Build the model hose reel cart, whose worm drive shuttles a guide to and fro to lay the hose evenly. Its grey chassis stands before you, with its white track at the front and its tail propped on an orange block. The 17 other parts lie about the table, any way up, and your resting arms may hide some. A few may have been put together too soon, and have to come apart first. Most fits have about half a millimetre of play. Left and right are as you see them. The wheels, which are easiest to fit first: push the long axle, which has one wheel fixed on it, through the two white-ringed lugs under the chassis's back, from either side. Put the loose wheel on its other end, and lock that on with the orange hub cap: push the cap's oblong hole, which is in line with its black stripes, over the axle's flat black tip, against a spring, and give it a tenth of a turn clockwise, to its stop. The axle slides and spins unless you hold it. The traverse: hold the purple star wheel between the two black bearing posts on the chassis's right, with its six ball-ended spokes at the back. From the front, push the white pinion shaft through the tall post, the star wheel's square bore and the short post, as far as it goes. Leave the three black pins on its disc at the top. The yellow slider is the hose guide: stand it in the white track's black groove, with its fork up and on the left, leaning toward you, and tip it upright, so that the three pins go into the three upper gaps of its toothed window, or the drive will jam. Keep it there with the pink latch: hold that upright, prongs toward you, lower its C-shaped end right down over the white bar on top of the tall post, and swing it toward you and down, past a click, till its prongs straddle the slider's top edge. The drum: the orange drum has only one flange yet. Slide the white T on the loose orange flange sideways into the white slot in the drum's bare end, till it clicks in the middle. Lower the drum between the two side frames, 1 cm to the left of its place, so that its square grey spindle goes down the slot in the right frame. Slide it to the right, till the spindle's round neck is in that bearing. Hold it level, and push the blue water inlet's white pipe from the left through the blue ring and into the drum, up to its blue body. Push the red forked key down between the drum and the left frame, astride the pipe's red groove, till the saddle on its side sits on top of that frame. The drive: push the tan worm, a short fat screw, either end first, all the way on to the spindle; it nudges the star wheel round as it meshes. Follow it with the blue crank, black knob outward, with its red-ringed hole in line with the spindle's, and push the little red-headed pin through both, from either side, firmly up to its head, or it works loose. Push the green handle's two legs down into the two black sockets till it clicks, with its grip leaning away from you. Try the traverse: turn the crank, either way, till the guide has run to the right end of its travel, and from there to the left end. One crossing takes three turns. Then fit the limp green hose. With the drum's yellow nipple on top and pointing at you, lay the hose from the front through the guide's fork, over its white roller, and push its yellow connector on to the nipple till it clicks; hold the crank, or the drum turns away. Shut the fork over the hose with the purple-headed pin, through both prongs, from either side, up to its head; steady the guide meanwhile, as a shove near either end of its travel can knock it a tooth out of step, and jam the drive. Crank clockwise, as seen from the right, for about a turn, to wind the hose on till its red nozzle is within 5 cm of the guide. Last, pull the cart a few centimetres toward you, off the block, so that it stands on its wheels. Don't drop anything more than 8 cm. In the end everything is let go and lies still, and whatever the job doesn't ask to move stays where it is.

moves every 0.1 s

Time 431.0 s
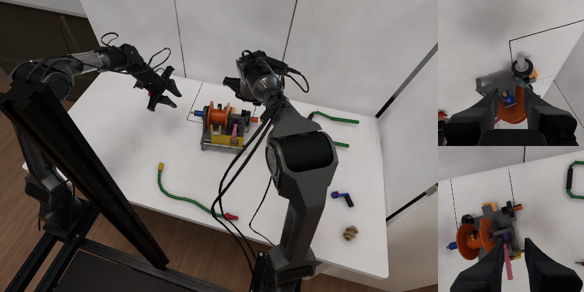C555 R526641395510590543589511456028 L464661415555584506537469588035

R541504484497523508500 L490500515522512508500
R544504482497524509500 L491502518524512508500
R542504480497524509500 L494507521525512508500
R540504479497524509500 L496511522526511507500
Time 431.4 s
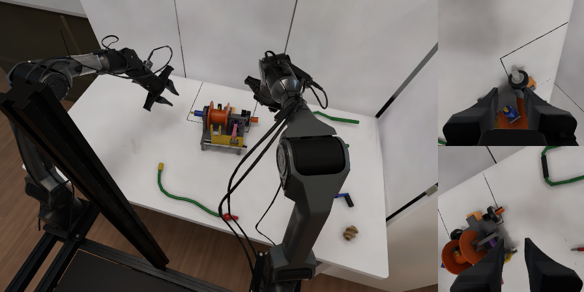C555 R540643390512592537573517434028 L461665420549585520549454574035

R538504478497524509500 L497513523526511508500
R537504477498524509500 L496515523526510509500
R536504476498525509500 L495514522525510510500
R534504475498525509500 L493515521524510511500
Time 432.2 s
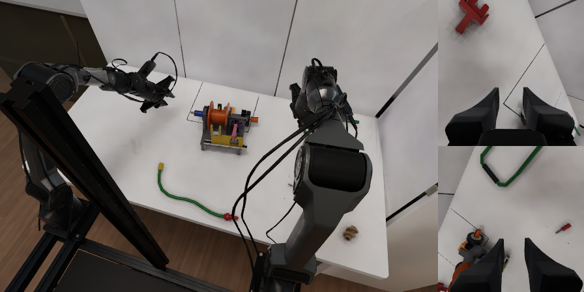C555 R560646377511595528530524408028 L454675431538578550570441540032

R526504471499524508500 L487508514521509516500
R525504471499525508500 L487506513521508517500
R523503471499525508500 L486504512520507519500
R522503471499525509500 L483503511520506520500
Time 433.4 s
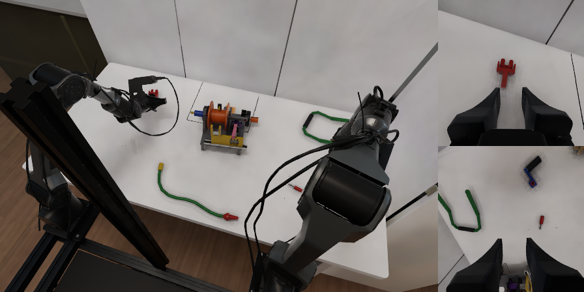C555 R581650351505597522447522418033 L433683438508556583599489498028

R505503479500517506500 L488516508511507515500
R505502479500517507500 L495507506507505508500
R505502477500519507500 L500497504504503503500
R506503472500523508500 L503494504503502501500
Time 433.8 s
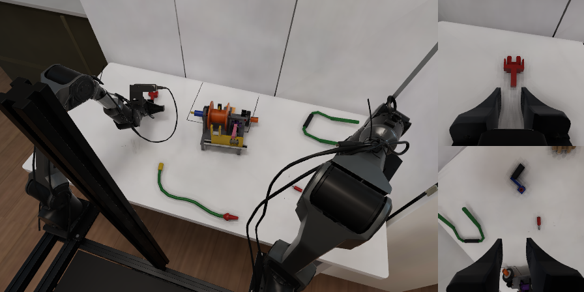C555 R583651346504597522433519428033 L430688439506552585600499494027

R505503471500525509500 L503495503503502501500
R503503471501525509500 L503495503503502501500
R502503472501525509500 L502495503
R501504473501524509500 L501497502
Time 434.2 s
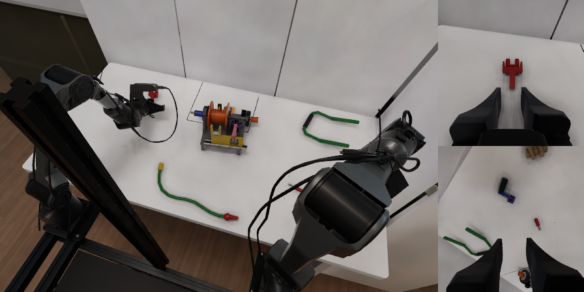C555 R586652336502597523414513452033 L431687440507551586600500492027

R500504474501524509500
R499503474502524509500
R498503475502525509500
R497503476502525510500
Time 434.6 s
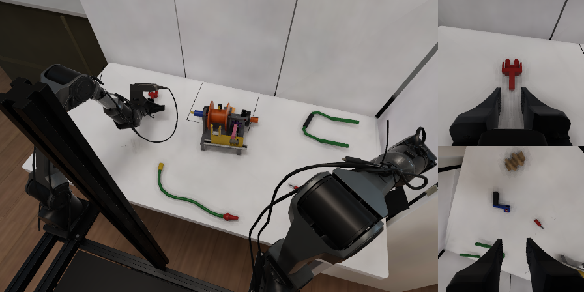C555 R587653330501597525404508473033 L431687440507550586600500492027

R497503476502525510500
R496503477502524510500
R495503478502524509500
R494503479503524509500
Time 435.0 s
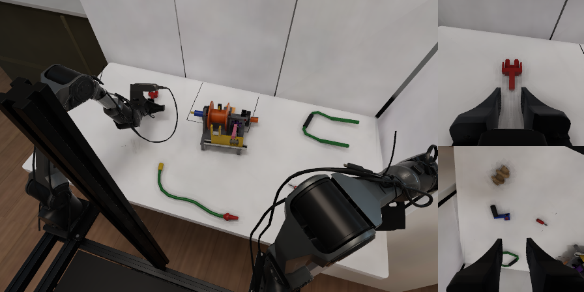C555 R587654322500596528400499502033 L431687440507550586600500492027

R493503479503525509500
R494504480503525509505
R495505481503524510505
R499512482503524510505
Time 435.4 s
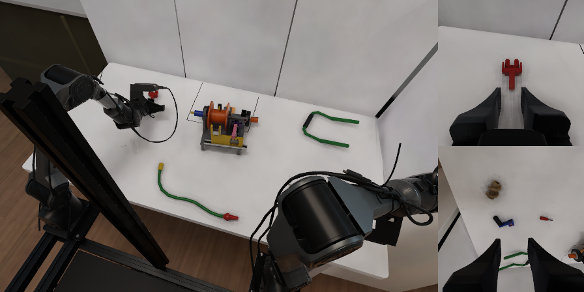C555 R587655316500595531404491528038 L431687440507550586600500492027

R503519482503524510500
R507528481502524510505
R512535481501523510500
R510529485500518508500
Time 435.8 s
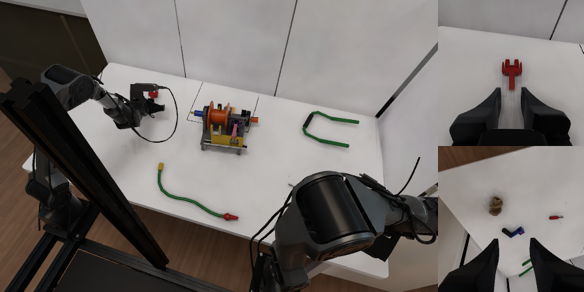C555 R590663310499594533415482550043 L431687440507550586600500492027

R507528485500516507500
R504527485500515506500
R503527485500514506500
R502520489500511505500
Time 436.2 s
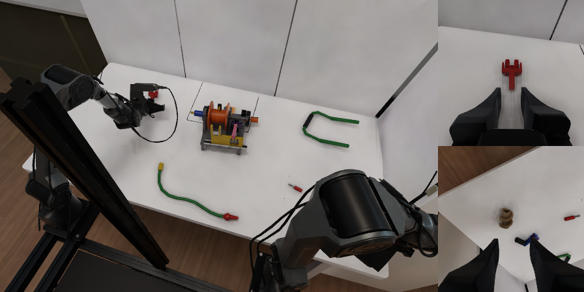C555 R592671306499595533424478562043 L431687440507550586600500492027

R500517493500507504500
R498516497500504503500
R497516498501503503500
R496514498501502502500
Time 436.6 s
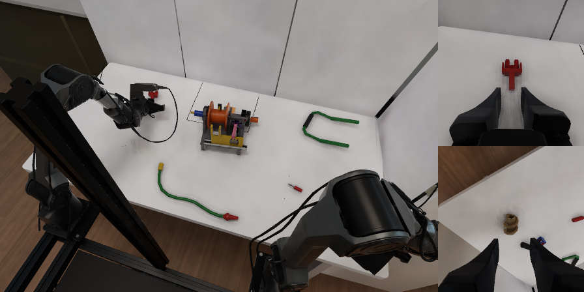C555 R593676305499595533427477565043 L431687440507550586600500492027

R496513498
R496512498
R496512499
R496511499
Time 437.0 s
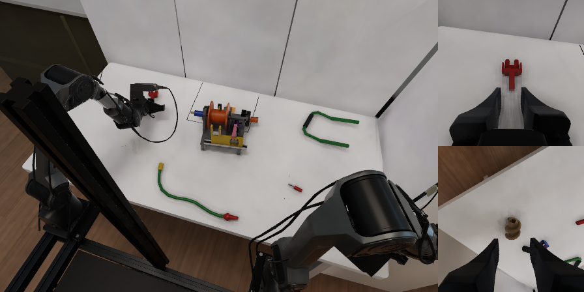C555 R593679305499594533427477565043 L431687440507550586600500492027

R496508499500502502500
R496505499
R496503499
R495503499
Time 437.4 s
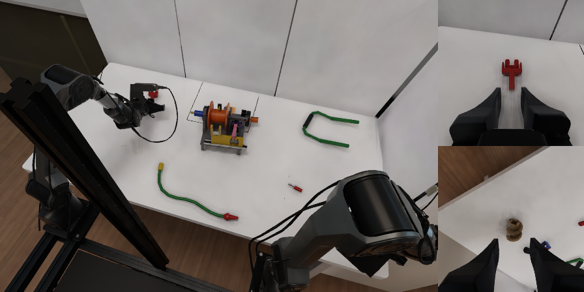C555 R593680305499594533428477565043 L431687440507550586600500492027

R495503499
R496502500
R498501500
hold
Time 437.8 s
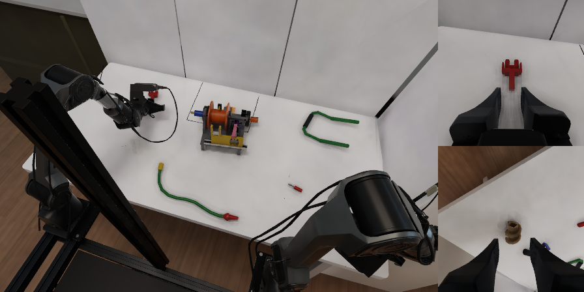C555 R592681305498594533428476565043 L431687440507550586600500492027

hold
L501504507
L502507513
L502510518
L502514518
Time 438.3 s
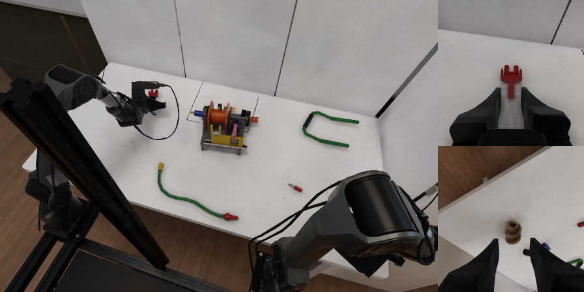C555 R592681305498594533429476566043 L431687445507548587600499492027

L502516518
L502516517497501500500
L502513510497501500500
L501509504
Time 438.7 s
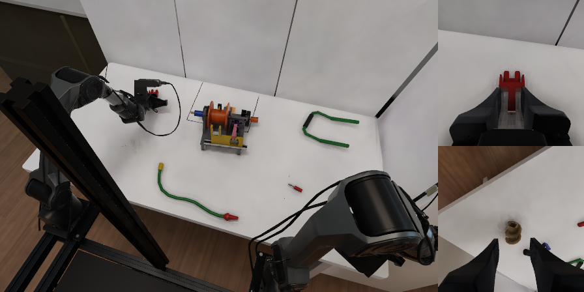C555 R592681305498594533429476566043 L431690451507548587600500492027

L501507499
L501506498
L501506497498501501474
L501506497498501501474
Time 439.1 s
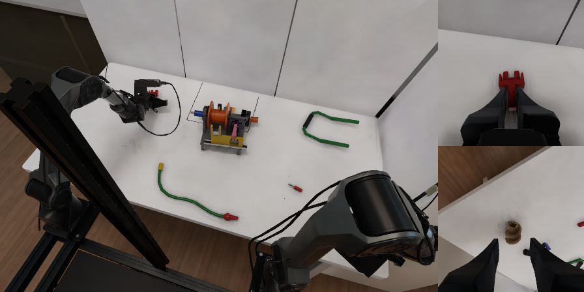C555 R592681305498594533429476566043 L431691451507549587600500492011

L501505498498501500488
L500504498498500500492
L500504498498500500492
L500504498499500500492
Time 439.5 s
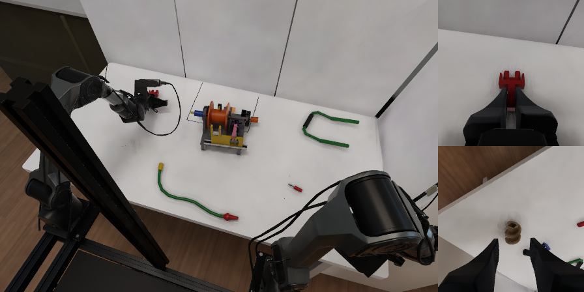C555 R592681305498594533429476566043 L432691451508549587600500491010

L501488497
L502472497
L502474497
L501479499
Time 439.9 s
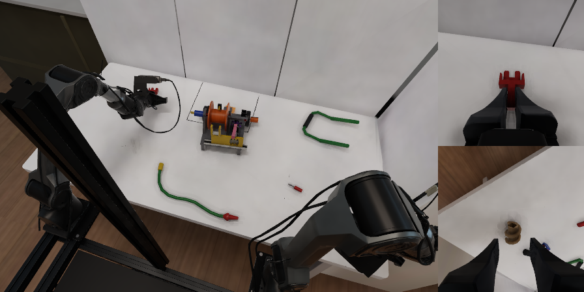C555 R592681305498594533429476566043 L432687450508551585600500490010

L501488500
L501492499
L501492499
L500492500
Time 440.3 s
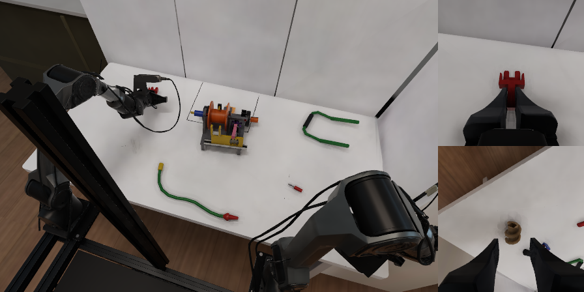C555 R592681305498594533429476566043 L432686450508551585600500491010

L500494501
L499496501
L499497501
L500498501
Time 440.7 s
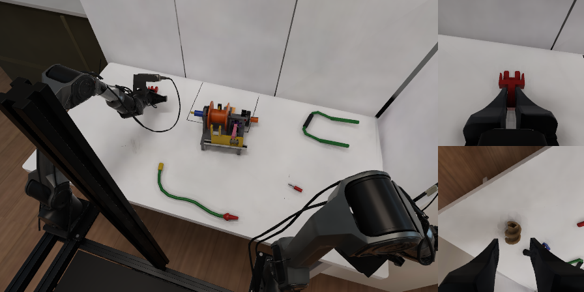C555 R592681305498594533429476566043 L432685450508551586600500491010

hold
hold
hold
hold
R499510503
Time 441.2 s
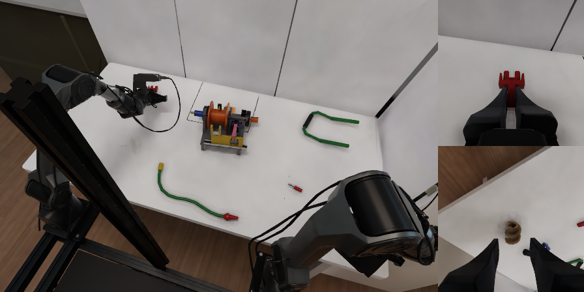C555 R592681305498594533429476566043 L432684450508550586600500491010

R498519505
R499525507
R500525507
R502520506
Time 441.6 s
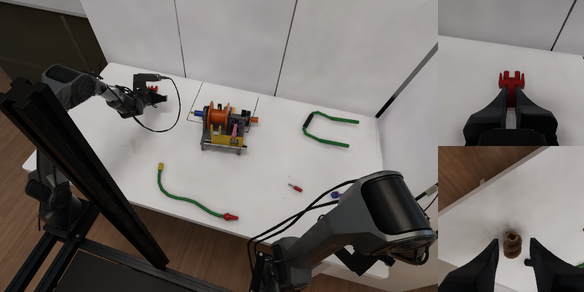C555 R591687306496594534431473567043 L432684450508550586600500491010

R502517505
R502510503
R502505502
R502502501
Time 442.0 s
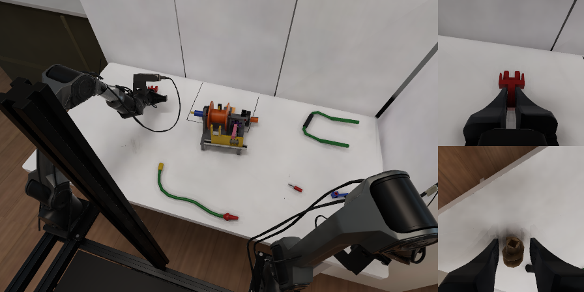C555 R591691308497594534430474567043 L432684450508550586600500491010

R501501501
R501501500499498499460
R501501500499498499460
R501501500499498499471
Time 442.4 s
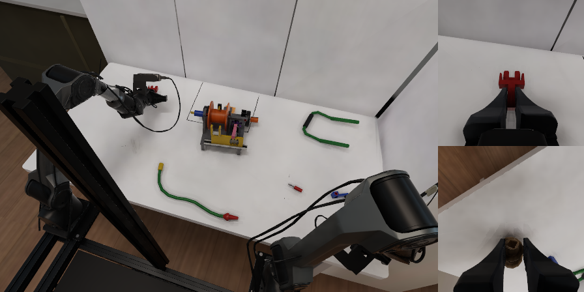C555 R591691308497594534430474566024 L432684450508550586600500491010

R501501500499499499476
R502501500499499499476
R502501499499499499476
R502485499
R502470498
R502472499
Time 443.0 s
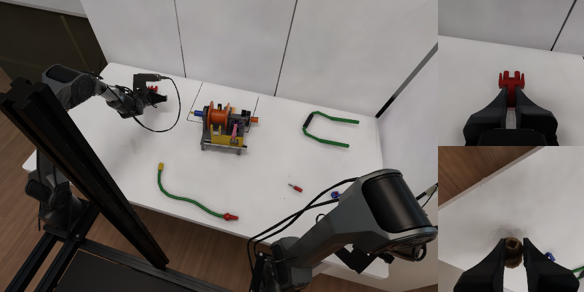C555 R591687308498595532429476566024 L432684450508550586600500491009

R501482500
R500492499
R501495500
R502495500
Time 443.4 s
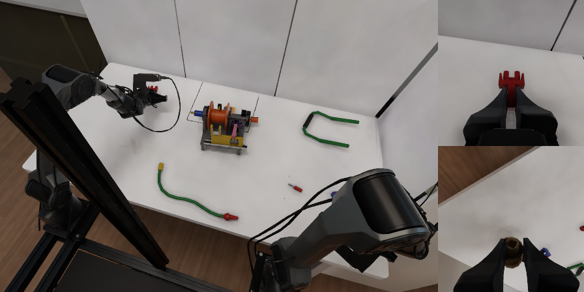C555 R591685308497595532429475565024 L432684450508550586600500491009

R502496500
R501498499
hold
hold
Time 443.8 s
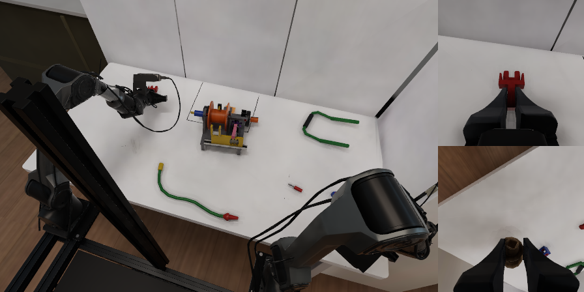C555 R591684308497594533429475566024 L432684450508550586600500491009

hold
hold
R492487500500499499490 L506499500497500495492
R484474499500497499490 L512499500495499489492
R480471499500496499490 L514499499493498486492
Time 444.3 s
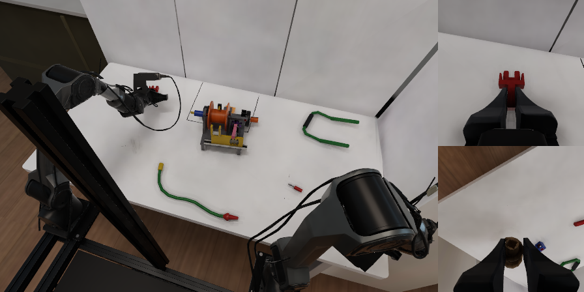C555 R591680308500594533427477565024 L433684451509551585600496492009

R483481507499489499490 L518498497491497483492
R490490514499483498490 L522497496490497481492
R496494521499478496490 L525496495488496479492
R500493524500476494490 L526495494487495478492
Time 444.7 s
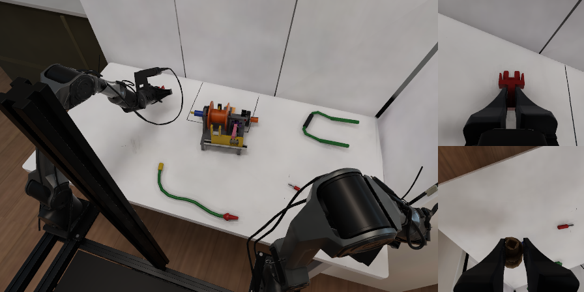C555 R587674311497595532416480551024 L441684450517557580596474499009

R500493526500475493490 L526494493486495478492
R499494527500475493490 L525494492485495478492
R497495527500475494490 L524493490485494479492
R496495527500475494490 L524493489484494480492
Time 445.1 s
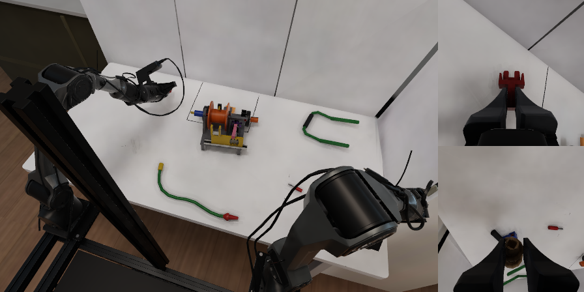C555 R587671320496595532404488527024 L449682448525564573587453511009

R495495527500475494490 L525491488484495481492
R494495528501475494490 L525490487483494481492
R492495528501475494490 L524489486483494481492
R491495529501474494490 L524488484482493482491
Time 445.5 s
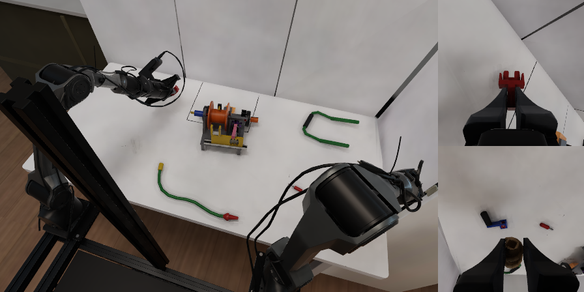C555 R586669327495595532400494503024 L455679445533569565577440524010

R490495529501474494490 L524487483481493482491
R489494529501475494490 L524486482480493483491
R488494529501475493490 L522485480480493486491
R486494529501475493490 L520485479480494487492
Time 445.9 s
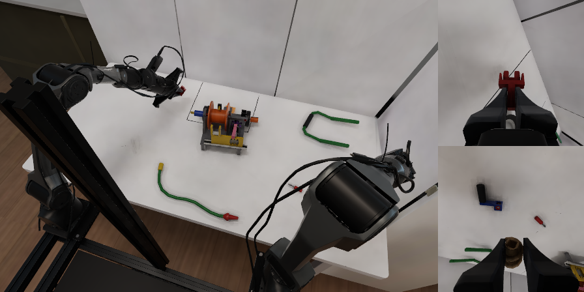C555 R583665337494595532404503473024 L464674440542574553559433546010

R485494528501475493490 L519484477480493488492
R484494528501475494490 L518484476479493488491
R482494528501475494490 L517482475478493488491
R481494528502475494490 L516482474478493489491
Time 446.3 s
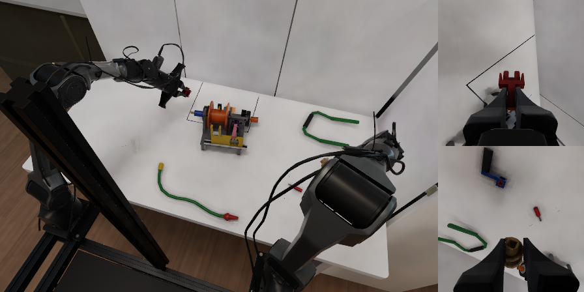C555 R579663345492595532413509451024 L469669435547577543546437562010

R480493528502475493490 L515480472477493490491
R479493528503474493490 L514479471477492491491
R477493528503474493490 L513478469476491492491
R475493527503475493490 L511478468476491493491
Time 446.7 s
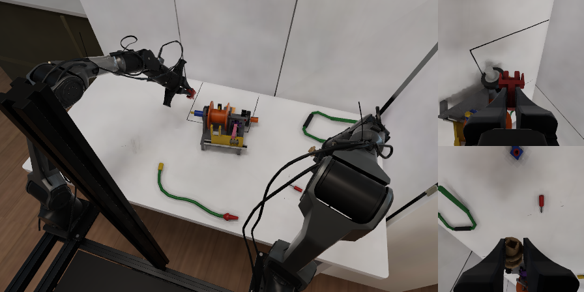C555 R571659355490594533433518428024 L475662426553580528532451581010

R474492526503475493490 L509477467475491494492
R473492525503475493490 L507477466475492496491
R472492525503475493490 L505476465475491497491
R470492524503475493490 L504475464475491498491
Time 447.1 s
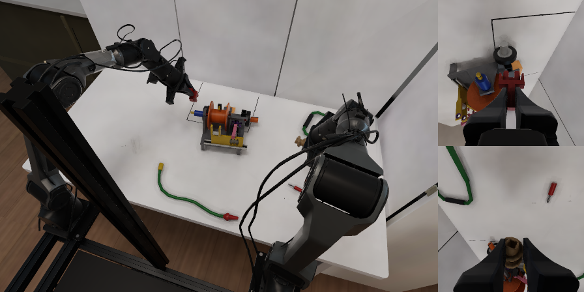C555 R563656363488594533456525414024 L478654418555583513520472594010

R469492524504475493490 L504478465476492500491
R468491523504475493490 L504482466477493502491
R466491522504475493490 L511491473482497503491
R465491520504475493490 L517499480486500504491
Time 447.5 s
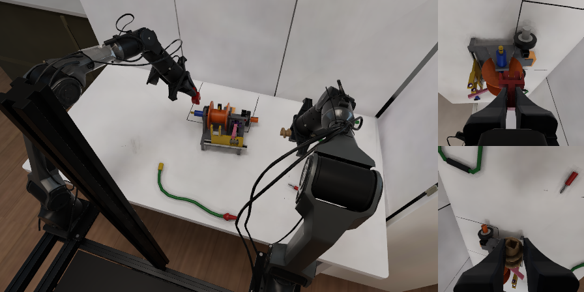C555 R553652370486593534482532407024 L482647410555584501512491599010

R464491519505475493490 L521508486489503505491
R463491518505475494490 L521515488490504506491
R462490517505475494490 L512514491492503505491
R461489516506475493490 L503510492495502504491
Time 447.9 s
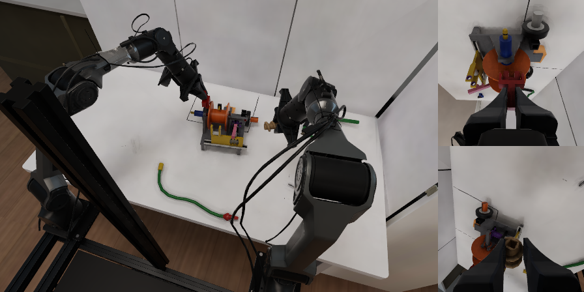C555 R541648375482592535510537407024 L489650408553585493516498599010

R459489514506475493490 L497506495497501503491
R458489513506475493490 L496505496497501503491
R457489512506475494490 L496504496497501503491
R457489510507475494490 L496504496497501503491
